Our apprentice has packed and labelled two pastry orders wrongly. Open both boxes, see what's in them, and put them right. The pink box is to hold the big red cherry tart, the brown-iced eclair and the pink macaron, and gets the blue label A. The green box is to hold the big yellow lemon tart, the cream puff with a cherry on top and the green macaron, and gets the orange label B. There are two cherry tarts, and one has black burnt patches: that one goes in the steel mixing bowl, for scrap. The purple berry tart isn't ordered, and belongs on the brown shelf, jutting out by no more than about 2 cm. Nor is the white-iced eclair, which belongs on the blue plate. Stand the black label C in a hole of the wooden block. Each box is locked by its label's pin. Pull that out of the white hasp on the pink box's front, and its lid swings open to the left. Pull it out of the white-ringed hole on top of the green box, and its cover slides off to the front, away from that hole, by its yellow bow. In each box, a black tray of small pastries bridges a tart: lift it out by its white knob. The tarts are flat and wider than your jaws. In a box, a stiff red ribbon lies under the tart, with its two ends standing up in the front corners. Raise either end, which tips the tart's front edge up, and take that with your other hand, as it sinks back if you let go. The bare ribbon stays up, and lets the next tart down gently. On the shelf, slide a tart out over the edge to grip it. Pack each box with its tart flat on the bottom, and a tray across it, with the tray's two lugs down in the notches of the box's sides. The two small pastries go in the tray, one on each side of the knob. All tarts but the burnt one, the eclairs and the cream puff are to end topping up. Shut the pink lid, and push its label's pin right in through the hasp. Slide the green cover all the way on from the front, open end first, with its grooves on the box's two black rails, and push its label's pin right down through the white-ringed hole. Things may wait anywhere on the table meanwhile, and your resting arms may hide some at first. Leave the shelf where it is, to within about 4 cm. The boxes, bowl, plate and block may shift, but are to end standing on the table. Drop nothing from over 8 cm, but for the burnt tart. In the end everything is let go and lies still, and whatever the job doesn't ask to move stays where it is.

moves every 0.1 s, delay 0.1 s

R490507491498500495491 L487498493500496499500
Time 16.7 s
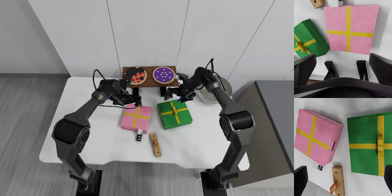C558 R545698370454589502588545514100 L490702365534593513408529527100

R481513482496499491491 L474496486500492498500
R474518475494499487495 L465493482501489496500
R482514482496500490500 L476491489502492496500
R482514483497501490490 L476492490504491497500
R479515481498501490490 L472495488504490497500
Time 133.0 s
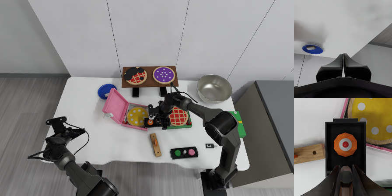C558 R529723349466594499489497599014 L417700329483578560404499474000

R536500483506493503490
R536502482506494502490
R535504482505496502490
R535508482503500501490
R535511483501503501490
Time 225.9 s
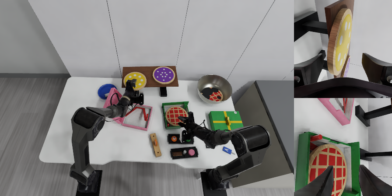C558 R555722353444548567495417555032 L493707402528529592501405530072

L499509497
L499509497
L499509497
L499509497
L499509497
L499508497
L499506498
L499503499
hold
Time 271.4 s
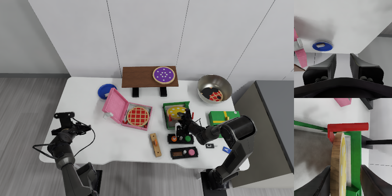C558 R556728362457551575495416554035 L424697335487575565401494486025

hold
R501495491
R502490484
R502486479
R502487477
R503491476496500498500
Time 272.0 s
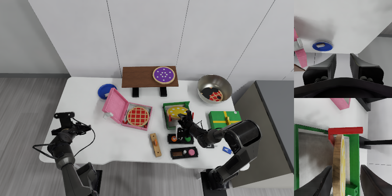C558 R556724357457550575496415553035 L424697335487575565401494486025

R503495475492501497500
R503502478485502496500
R502508482479504496500
R502511484477504495500
R502510484476503494500
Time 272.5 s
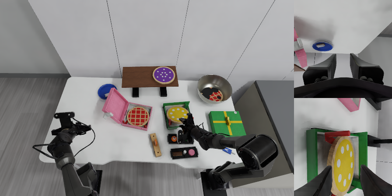C558 R557723349462564566494427568035 L424697335487575565401494486025

R504512483475503494500
R505514483475504494500
R505513482474505495500
R506511482474507496500
R506511482473507495495
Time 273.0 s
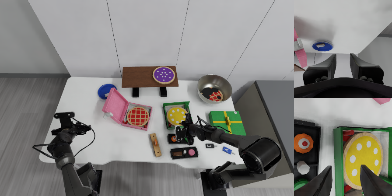C558 R558728343470585544493453588035 L424697335487575565401494486025

R505511482474505494495
R505510482474506495500
R505508482476506496500
R504506485481505497500
R503504487483504497500
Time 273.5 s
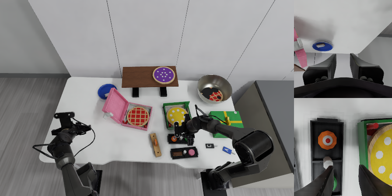C558 R560731338478596517498482598031 L424697335487575565401494486025

R503504488484504497500
R503504488483504497500
R503503488485503498500
R503502490490501498500
R503501491495499498500
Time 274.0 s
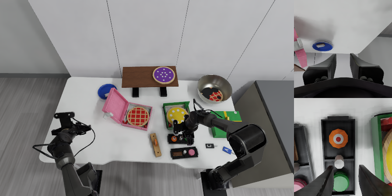C558 R560733335481598503502498600031 L424697335487575565401494486025

R503500493497499499500
R503500494497499499500
R503500494497499499500
R503500494497499499500
R503500494497499499500
R502500494497499499500
R503500494497499499500
R503500494497499499500
R502500494497499499500
R502500494497499499500
R502500494497499499500
R503500494497499499500
R503500494497499499500
R502500495
R502500496
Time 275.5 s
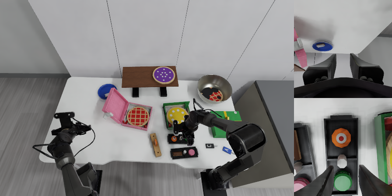C558 R560733335482598502501499600031 L424697335487575565401494486025

R502500496
R502500496
R502500496
R502500496
R502500497
R501500498
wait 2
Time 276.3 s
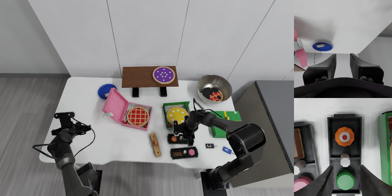C558 R561733334482598500501500600031 L424697335487575565401494486025

hold
R499508500
R497514500
R496517501
R495516502
R495513502
R496511502
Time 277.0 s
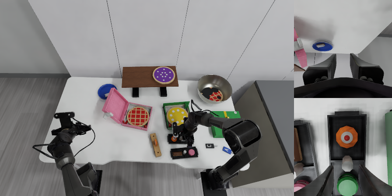C558 R560738333483599498501502600031 L424697335487575565401494486025

R496510502
R496510501
R496510501
R497507501
R498503501
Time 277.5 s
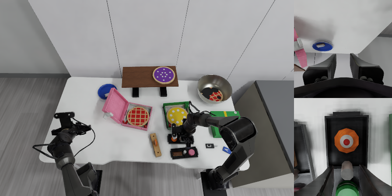C558 R560742334483599498501502600031 L424697335487575565401494486025

R500501500
R500500500501500500469
R499500501501500500469
R499500501501500500485
R499500502502500500487
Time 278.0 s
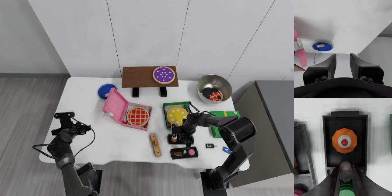C558 R560742333483599498501502600014 L424697335487575565401494486025

R499500502502500501487
R499500502502500501487
hold
hold
hold
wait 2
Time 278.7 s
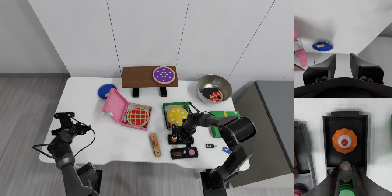C558 R560742333483598498500502600014 L424697335487575565401494486025

hold
hold
hold
R498486502
R497472504502500500490
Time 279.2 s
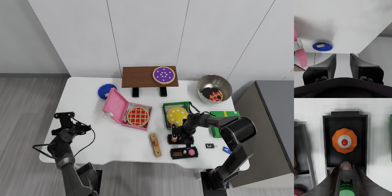C558 R559741334482598500501500600014 L424697335487575565401494486025

R499460511504496500490
R502454516504492499490
R504460525503491497490
R504468532502491496490
R504476530501493496490
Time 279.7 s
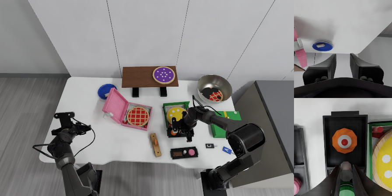C558 R558727342481598505492494600014 L424697335487575565401494486025

R504486532498497497490
R504493535496500498490
R504496536495501498490
R504498537495501499490
R504500534495500499490
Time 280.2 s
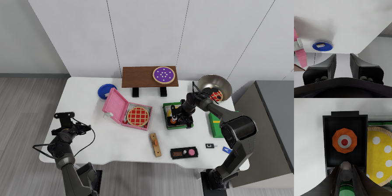C558 R558724358482598503490496599014 L424697335487575565401494486025

R504502530496500499490
R503501523496500499490
R502504516497500499490
R502505511497500500490
R502506509
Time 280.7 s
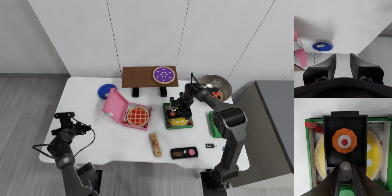C558 R558727369482598500490498599015 L424697335487575565401494486025

R502504507
R502504504
R502504501
R502505501
R502506501
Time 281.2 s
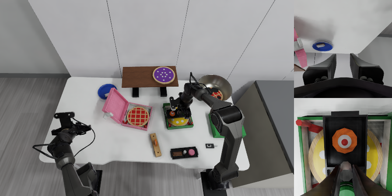C558 R558730370482598498489500599015 L424697335487575565401494486025

R502506500
R502504500
R502501500
R502500500
R502500500
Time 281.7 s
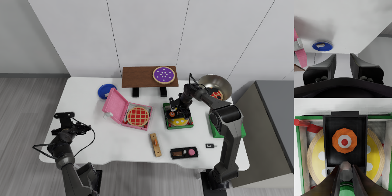C558 R558732370482598498489500599015 L424697335487575565401494486025

R502499500
R502499500
R502499500
R502499500
R502499500
R502499500
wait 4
R501504501
R501508500499500499490
R501512500
R501512500
R501510501
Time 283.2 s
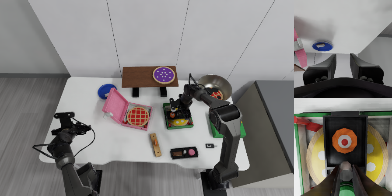C558 R559735370483598496490502599015 L424697335487575565401494486025

R501510500
R501511499
R501512498
R501510498
R500506498
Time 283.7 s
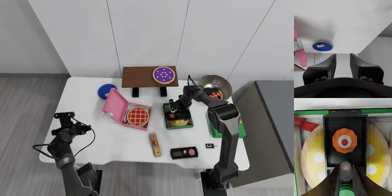C558 R559737370483599497490502600015 L424697335487575565401494486025

R500505498
R500505498
R500505498
R500505498
R500505498
R500504498
R500504498
R500504498
R500504498
R500504498
R500504498
R500504498
R500504498499500500517
R500504498499500500517
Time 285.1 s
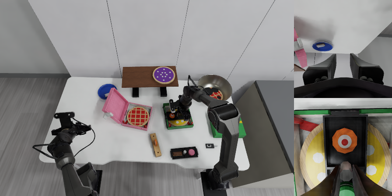C558 R559738370483599497490501599018 L424697335487575565401494486025

R500503498499500500512
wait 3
R503482502501500500500
R506465505502501500500
R507458495502500501500
R508458483500499502500
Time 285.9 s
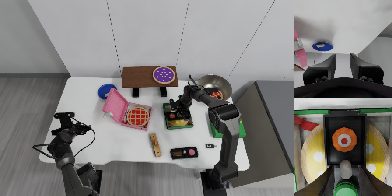C558 R559733371482598498491500600030 L424697335487575565401494486025

R506473468499498502500
R505487458498498503500
R502494459499497503500
R501497462501498503500
R501497463502499503500
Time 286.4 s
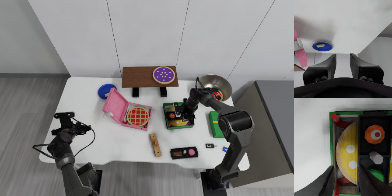C558 R563728353479598495489503599030 L424697335487575565401494486025

R501498463502499503500
R500499461501499504500
R500500461502499504500
R500500462502499504500
R501501462502499504500
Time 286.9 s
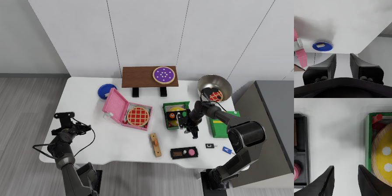C558 R564729337475597495489503599030 L424697335487575565401494486025

R501502461502499504500
R500502463502499503500
R499500476502499502500
R499500481502500502500
R499501483502500503500
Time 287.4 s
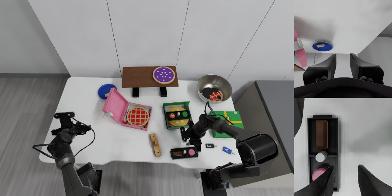C558 R565731323472596496490501599030 L424697335487575565401494486025

R499502482502500503500
R499501484
R499500487
R499500490
R498500491501500502500
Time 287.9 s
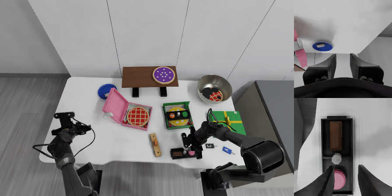C558 R565732317470595497490501600030 L424697335487575565401494486025

R498499492
R498499493
R500499495500499501500
R501500495499499500500
R500499497
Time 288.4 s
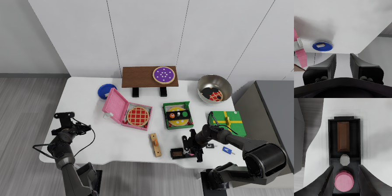C558 R565733314469595496491501600030 L424697335487575565401494486025

hold
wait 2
R497506500
R495512501
R494515501
R494515501
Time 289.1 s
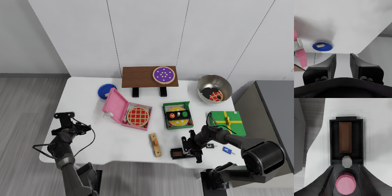C558 R564736314469595496491501600030 L424697335487575565401494486025

R495513500
R496511499
R497510499
R497509499
R497509499
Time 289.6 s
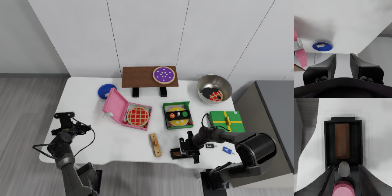C558 R563740314469595497491500600030 L424697335487575565401494486025

R498507498
R499504498
R500501497
R500500497499499500470
R500500497499499500471
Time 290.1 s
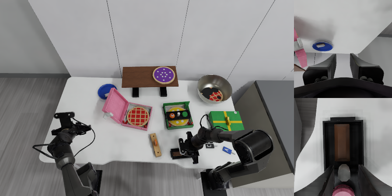C558 R562742314469595497491500600015 L424697335487575565401494486025

R499500498499499500486
R499500498499499500487
R499500498499499500487
R500500498499499500487
R500500498
R500500498
R500500498
R500500498
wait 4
R498485501500500500490
R496469503501500501490
R491466513499509501490
R486470522497516500490
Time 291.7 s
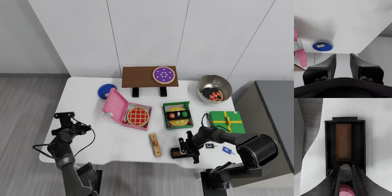C558 R561735314469595496491502600014 L424697335487575565401494486025

R481477529496522500490
R478480533496524501490
R475484534495523501490
R473485534496521501490
R475487530497517500490
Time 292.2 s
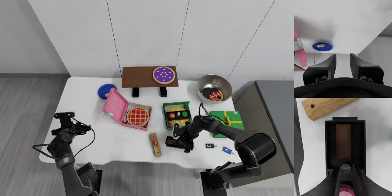C558 R551727328468595499524510597014 L424697335487575565401494486025

R474488530498511500490
R471489530499507499490
R468488532500505499490
R476491524501503499490
R475492523502501499490
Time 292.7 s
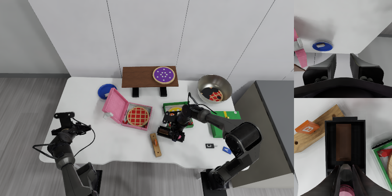C558 R541724338470595499532512594014 L424697335487575565401494486025

R471494524502499499490
R465493528503497499490
R474494522
R474494521503498499490
R470495523503497499490
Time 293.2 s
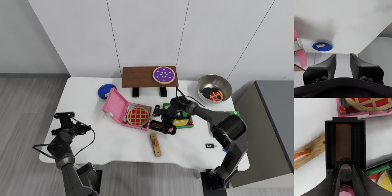C558 R531724346472596498529510595014 L424697335487575565401494486025

R464495527503497499490
R473495521503498500490
R473495520503498501490
R469495522503498501490
R462494526504498502490
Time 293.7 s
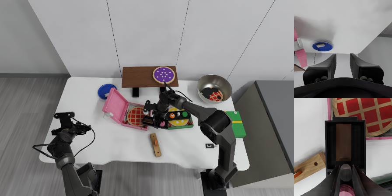C558 R519724354474597498524508597014 L424697335487575565401494486025

R472494520504499502490
R472495519504500502490
R468495522504500503490
R463495524505500503490
R470494519505500503490
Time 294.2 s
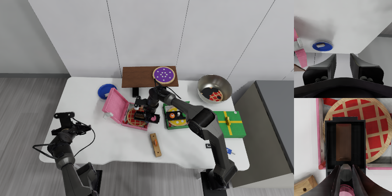C558 R506725363473596501522505597014 L424697335487575565401494486025

R475497516504501503490
R478499515504501503490
R479499515504501504490
R481498513504501504490
R483497511504501504490
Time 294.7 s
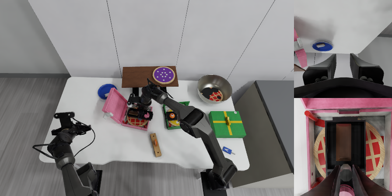C558 R499728368472596503521503598014 L424697335487575565401494486025

R488494508504501503490
R492496506503501502490
R493497505503501502490
R494499505503501503490
R494500505503501503490
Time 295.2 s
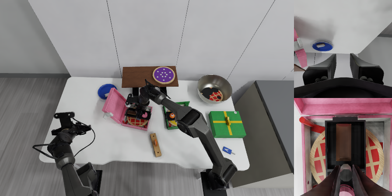C558 R497730368472596503522503598014 L424697335487575565401494486025

R494501505503501503490
R494499506503501503490
R494497506503501503490
R494495505503501503490
R494494506503501503490
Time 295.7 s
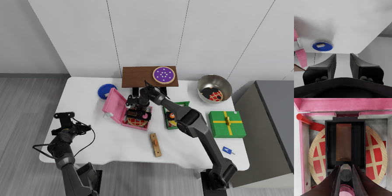C558 R497732368473596503522503598014 L424697335487575565401494486025

R494493506503501503490
R494493506503501503490
R493493506504501504490
R493492506504500504490
R493492506504500504490
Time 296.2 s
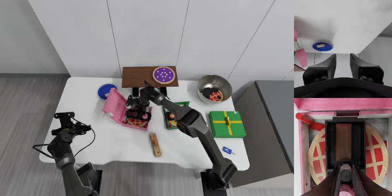C558 R497733368473596503522503597015 L424697335487575565401494486025

R493490506503501504490
R493491506503501504490
R494491506503501503490
R494491506503501503490
R493490506503501504490
R493492505504500504490
R493494505504500504490
R492495505504500504490
R492493506504500504490
R492492506504500504490
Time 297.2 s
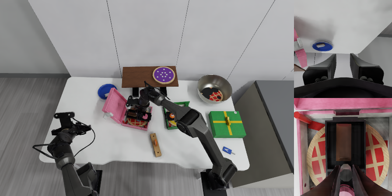C558 R497734368473596503522503598015 L424697335487575565401494486025

R493492505504500504490
R492492505504500504490
R492491505503500504490
R492490505503500504490
R492490505503500504490
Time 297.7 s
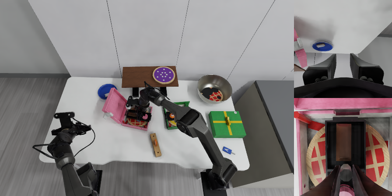C558 R497734368472596504521502598015 L424697335487575565401494486025

R492490505503500504490
R492490505503500504490
R492490505503500504490
R492490505503500504490
R493491505503500503490
R494493504503501503490
R496495503
R498496502
R499496501
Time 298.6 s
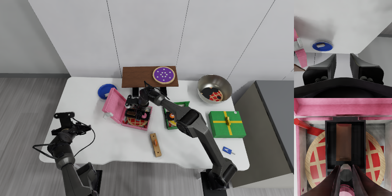C558 R496733369470595506521501598015 L424697335487575565401494486025

R499496500
R500496500
R500496500
R500497500
R499497500
R499497500
R499497500
R499497500
R500497501
R500503500500500500490
R500509500
R501509499
R501512499
R501514499
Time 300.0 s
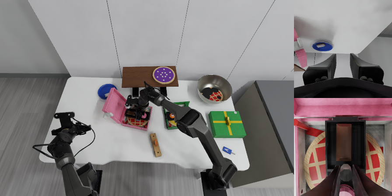C558 R496734369470595506521500598015 L424697335487575565401494486025

R500511499
R500512499
R500512499
R500512499
R500506500
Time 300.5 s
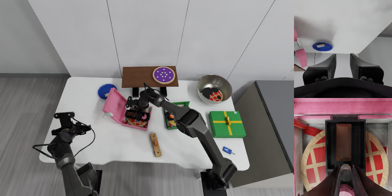C558 R495737370469595507521500598015 L424697335487575565401494486025

R500502500
R500502500
R500503500
R500503500
R500503499
R501503500
